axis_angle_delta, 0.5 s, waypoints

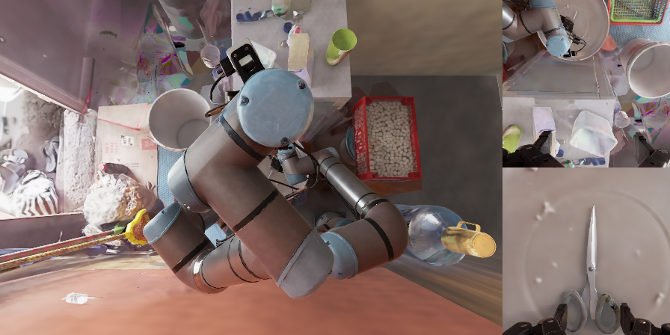R 346 49 217, 1 0 -100, 40 92 1, 60. L 364 155 904, 46 0 -89, 1 100 1, 88. Camera 133 177 1396, 14 0 -99, 0 -100 0

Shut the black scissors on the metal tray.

right position: -0.2 -0.1 0.0; rotation: -0.43 0.85 0.29 0.6; gripper: 8.5
left gripper: 8.8
